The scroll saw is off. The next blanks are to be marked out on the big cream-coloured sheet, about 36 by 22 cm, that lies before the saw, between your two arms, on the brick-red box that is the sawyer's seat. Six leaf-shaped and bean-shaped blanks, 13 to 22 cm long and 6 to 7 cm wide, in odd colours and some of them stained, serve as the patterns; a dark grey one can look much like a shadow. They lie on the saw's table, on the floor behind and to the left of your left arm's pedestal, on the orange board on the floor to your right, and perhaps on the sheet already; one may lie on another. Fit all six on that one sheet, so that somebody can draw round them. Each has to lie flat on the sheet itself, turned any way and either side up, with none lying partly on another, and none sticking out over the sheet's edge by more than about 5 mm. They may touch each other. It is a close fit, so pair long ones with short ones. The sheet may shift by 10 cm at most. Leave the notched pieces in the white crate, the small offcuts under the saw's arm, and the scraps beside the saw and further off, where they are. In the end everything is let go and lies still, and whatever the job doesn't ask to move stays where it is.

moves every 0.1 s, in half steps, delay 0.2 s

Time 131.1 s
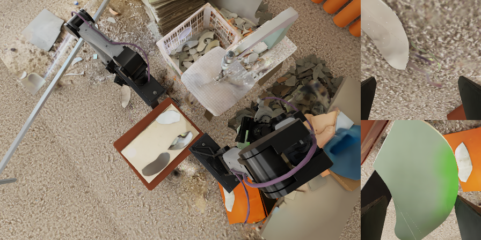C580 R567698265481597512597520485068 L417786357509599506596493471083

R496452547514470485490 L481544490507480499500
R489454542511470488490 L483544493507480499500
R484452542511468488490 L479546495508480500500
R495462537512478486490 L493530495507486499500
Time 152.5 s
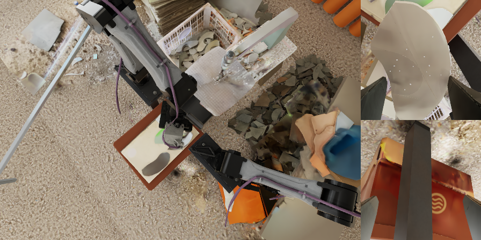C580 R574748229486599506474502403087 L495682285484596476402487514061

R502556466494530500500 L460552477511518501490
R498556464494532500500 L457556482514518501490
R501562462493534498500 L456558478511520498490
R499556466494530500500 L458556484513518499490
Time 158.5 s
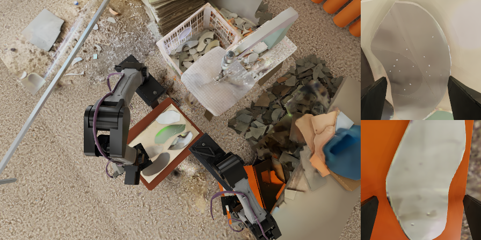C580 R579812184501599490401500486087 L456738248485599494448497585061

R499512501 L508502506
R499512501 L508502506
R499512501 L508502506
R499512501 L505502506
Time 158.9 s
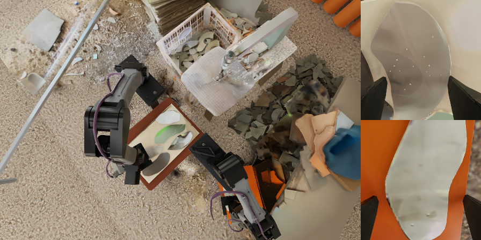C580 R579812184501600491401500486087 L456738248485599494448497585061

R500512500 L501502507
R499512501 L500500506
R499512501
R499512501
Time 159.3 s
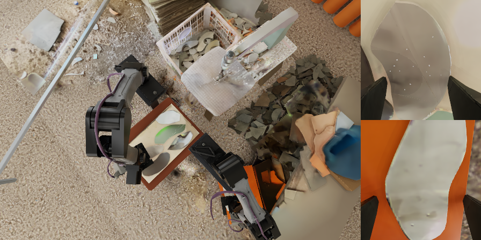C580 R579812184502600491401500486087 L457738248486599495447497585061

R499512501
R499512501
R499512501
R499512501
R500506500497500500460 L499498499500500500514
R500500500500500500460 L500496497500500500507
R497500503500500503460 L500494494497500500505
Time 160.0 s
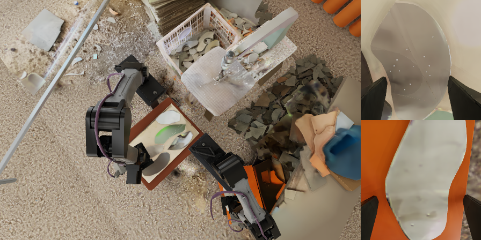C580 R579812184502600491401501486078 L457739248485599495447497585061

R497500503501500501460 L499492493
R497500503501500501460 L499486493
R497500503500500503460 L499478490
L499458490
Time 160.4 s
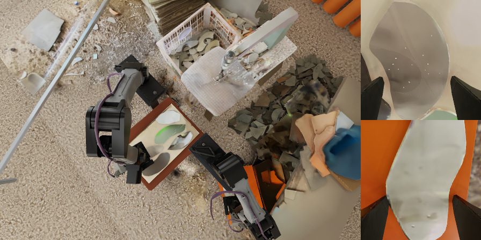C580 R579813184502600491401501486065 L457739249485599495447496584068

L501436489
R499482501 L513422494493488501500
R499466501 L527418497491476502500
R505448514501486501490 L540420518494464503500
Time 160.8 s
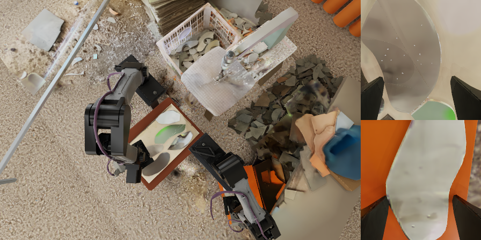C580 R579812184502600491401501487065 L458735251485599498446494584068

R530430503496472496490 L544420531497458503500
R550414496493458493490 L543418536497454503500
R559404503493446493490 L544418534494454503500
R556404517496440493490 L543418536494452503500
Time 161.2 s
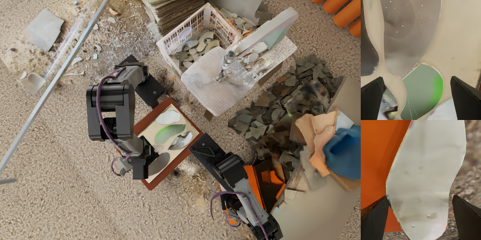C580 R573807193497600496402497482065 L464725257485599496433493574068

R549406528499440493490 L543422539497452503500
R545408535499440493490 L542424540497452503500
R546406536500440492490 L542426540494452503500
R548404538499438490490 L542426543494452500500
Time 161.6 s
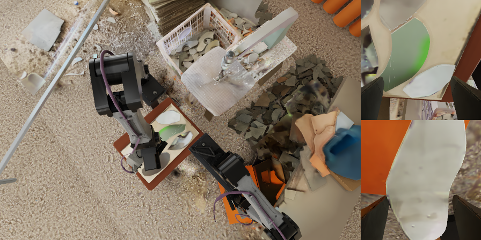C580 R577794199498600496410496456065 L472713266485599493417491555068

R550404538501438489490 L540428545494454500500
R550406541501438489490 L539432546494454500500
R550406544502440487490 L539434546494454500500
R544406549503440489490 L537436547496454498500
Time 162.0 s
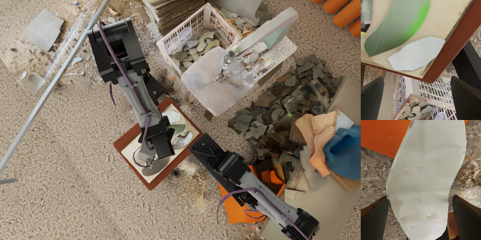C580 R579780208498600496427496432065 L479703275486599490406490532068

R542406553505440488490 L536436549496454498500
R542408553505440488490 L534438550496454498500
R539408556505440488490 L534440553495454497500
R537412556505442488490 L530444551496456496500
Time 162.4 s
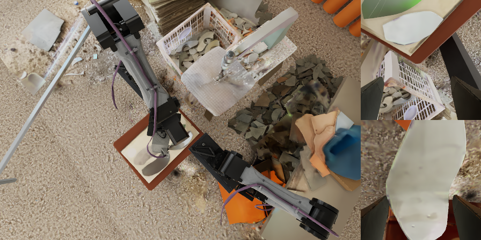C580 R580766216499600497450497413065 L486693285488598487401489508068

R534416558506444489490 L527446551496458496500
R527436545508458490490 L521460535496470496500
R526438547509458489490 L522460534496470493500
R520432552508454490490 L523454541497468494500
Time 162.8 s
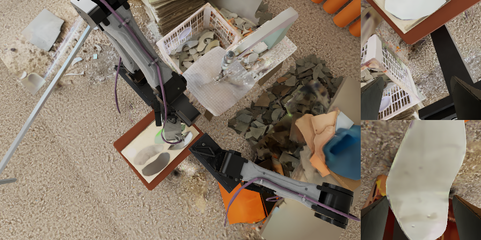C580 R582753224501600497476497403065 L490685295491599485402488484068

R526440547508460488490 L522458534496472493500
R524438551508458488490 L527456533496470490500
R517434555508456490490 L529452541496468490500
R517444549509460492490 L527456533498474489500
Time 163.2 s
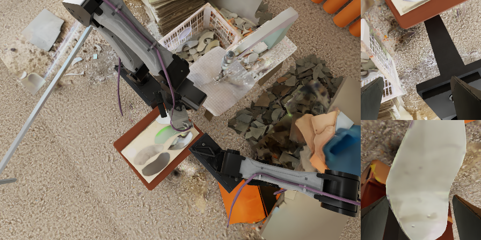C580 R583744230502600498495498400065 L491681303492599485406487467068

R518442553509458489490 L529454536498474486500
R514438557509454489490 L529452547499470487500
R511446552510462491490 L529456538498476486500
R514446555512460489490 L529456541499476484500
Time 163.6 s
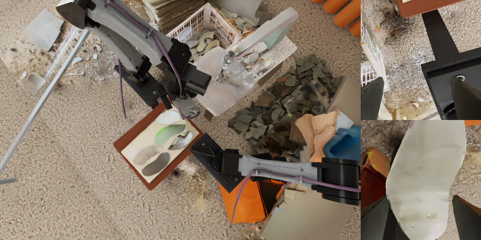C580 R582736236502600499515499401065 L492677311494599484414487451068

R507438558510456491490 L524454554504472486500
R504450553509460492490 L522460542504478486500
R510448556512458489490 L526458547504476483500
R497442559512454492490 L521454559505470488500
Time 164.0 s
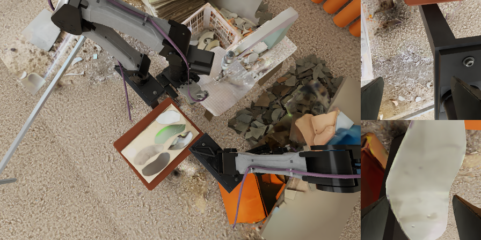C580 R582727243503600501535500406065 L493673318498599484424488436068

R493430570512446492490 L523450571506464486500
R496430573513442488490 L524450575508464485500
R493432573513442488490 L523452576509464486500
R485434570513442491490 L523454579511464488500
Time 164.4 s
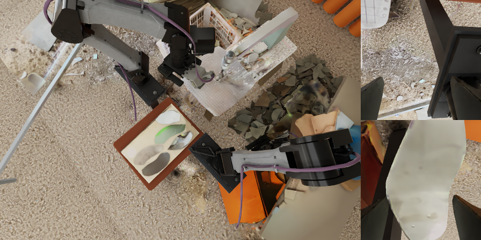C580 R580718250504600503556500417065 L494669328502599484439489422068

R482436570512444492490 L524458581510464491500
R479438570513444494490 L524462581512464495500
R490458555513460494490 L518472556510478496500
R494462554515462492490 L520474549511478498500
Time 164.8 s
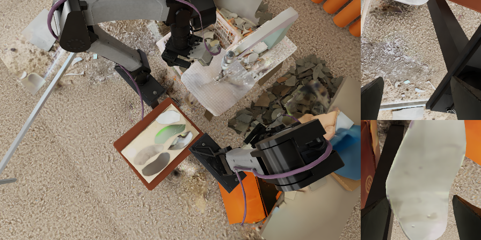C580 R577707258505600505577499436065 L497664340509599488459492409068

R493460552515464492490 L521476551510478499500
R493456555515462492490 L524476554510474499500
R503466548515472492490 L519478539510482496500
R503470545514476495490 L521480535510484496500
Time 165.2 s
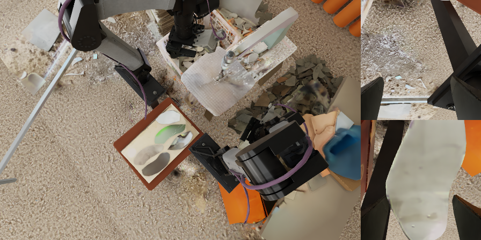C580 R573702262505600506588499452065 L499662347509599490471493405068

R499472544514478495490 L524480535509484495500
R499470544514476495490 L525482537510482496500
R501472543514478495490 L522482534510484496500
R501474543514480495490 L522482531510484496500
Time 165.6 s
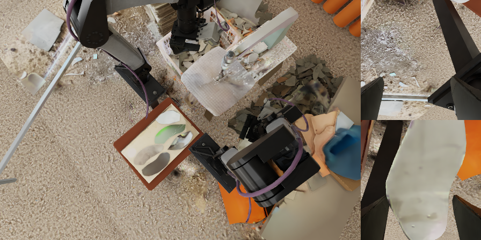C580 R572699265505600507592498461065 L500662351508599491478493403068

R499474541514480495490 L522482531510486496500
R499474541514482495490 L521482529510486496500
R501474540514482495490 L518480529510486493500
R504478537513486496490 L517480525510490493500
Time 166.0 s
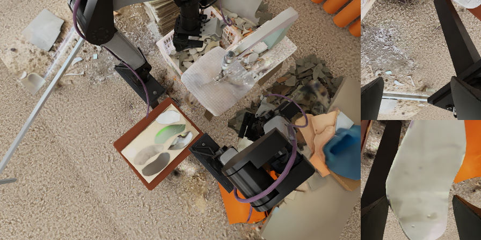C580 R570697267505600508595498468065 L502662354508599492484494401068

R505482533513490496490 L515480519509492495500
R505484530514492498490 L513482518509494495500
R504486529513492499490 L512482516509496495500
R504486529513492499490 L512482516509496495500
